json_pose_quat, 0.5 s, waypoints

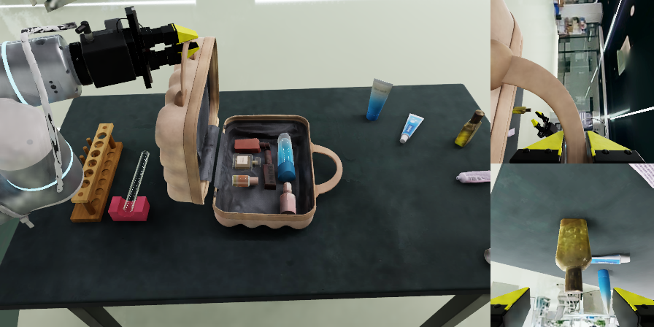R 720 -573 124, 60 54 -59, -67 75 0, 66. L 649 123 376, 35 -94 -2, -2 -3 100, 14. Camera 99 20 699, 65 2 -76, 0 -100 -3
{"right": {"position": [0.720, -0.573, 0.124], "rotation": [0.425, -0.318, 0.832, 0.163], "gripper": 0.066}, "left": {"position": [0.649, 0.123, 0.376], "rotation": [0.686, 0.706, 0.119, 0.133], "gripper": 0.014}}

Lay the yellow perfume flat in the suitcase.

{"right": {"position": [0.750, -0.544, 0.053], "rotation": [0.423, -0.319, 0.833, 0.161]}, "left": {"position": [0.649, 0.122, 0.376], "rotation": [0.686, 0.705, 0.118, 0.133], "gripper": 0.000}}
